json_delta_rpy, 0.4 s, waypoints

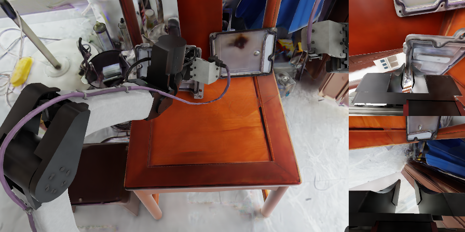R 385 -309 199, 48 28 -83, 87 -4 49, 41. L 501 70 137, 90 -18 -39, -38 8 -92, 15. Camera -21 -5 691, 49 10 -86, 0 -99 -11

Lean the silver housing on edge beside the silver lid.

{"right": {"position": {"x": -0.1, "y": 0.1, "z": 0.0}, "grip": 0.48}, "left": {"position": {"x": 15.9, "y": 10.1, "z": 21.5}, "rotation": {"roll": -1.0, "pitch": -5.2, "yaw": 2.6}, "grip": 0.00}}
